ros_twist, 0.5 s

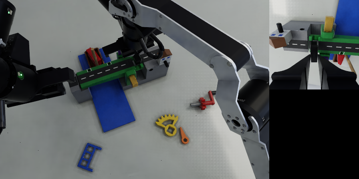R 448 -77 142, 24 -5 -97, -17 98 -9, 16. L 315 124 247, 21 -25 -95, 9 97 -23, 37. Camera 109 2 636, 41 -9 -91, -22 -98 0

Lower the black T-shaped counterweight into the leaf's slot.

right_twist: {linear: {x: 0.003, y: -0.016, z: -0.016}, angular: {x: 0.23, y: 0.04, z: -0.02}}
right_gripper: {position: 0.000}
left_twist: {linear: {x: 0.000, y: 0.000, z: 0.000}, angular: {x: 0.00, y: 0.00, z: 0.00}}
left_gripper: {position: 0.038}
